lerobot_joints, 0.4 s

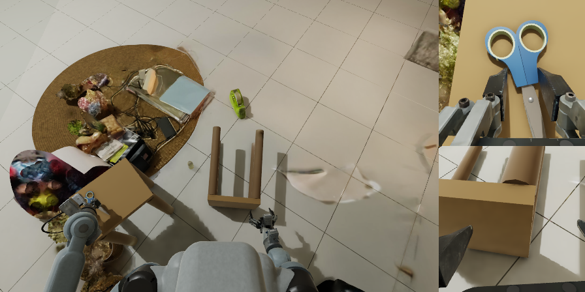R joints -115 73 27 122 12 -13 3, 292 -204 221, 80 12 -59, 14 -99 -2, 101. L joints 140 -36 -108 -133 -133 31 -69, 272 570 462, 40 42 -82, 73 -69 1, 30. Camera 100 0 1458, 41 1 -91, 1 -100 -1
{"right_j1.pos": -115.2, "right_j2.pos": 73.5, "right_j3.pos": 26.9, "right_j4.pos": 122.5, "right_j5.pos": 11.8, "right_j6.pos": -13.3, "right_j7.pos": 2.9, "right_grip.pos": 100, "left_j1.pos": 140.0, "left_j2.pos": -36.3, "left_j3.pos": -108.1, "left_j4.pos": -132.8, "left_j5.pos": -133.4, "left_j6.pos": 30.6, "left_j7.pos": -69.2, "left_grip.pos": 30}

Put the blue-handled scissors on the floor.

{"right_j1.pos": -115.2, "right_j2.pos": 73.5, "right_j3.pos": 26.9, "right_j4.pos": 122.5, "right_j5.pos": 11.8, "right_j6.pos": -13.3, "right_j7.pos": 2.9, "right_grip.pos": 100, "left_j1.pos": 140.3, "left_j2.pos": -36.0, "left_j3.pos": -108.3, "left_j4.pos": -132.8, "left_j5.pos": -133.5, "left_j6.pos": 30.3, "left_j7.pos": -69.5, "left_grip.pos": 0}
